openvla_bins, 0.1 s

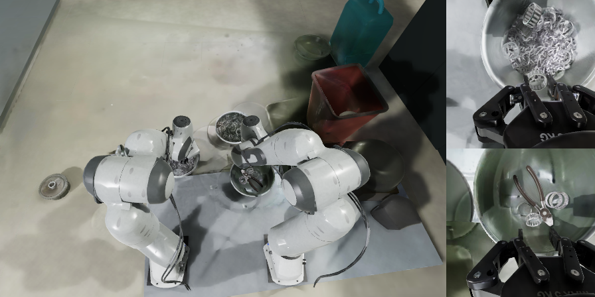R 143 76 1249, 9 55 83, -98 17 -1, 49. L -189 54 1267, -7 48 88, 14 -87 48, 36. Camera 1217, 0 -50 -87

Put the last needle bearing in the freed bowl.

128 127 126 128 128 128 143 128 128 128 128 128 128 0
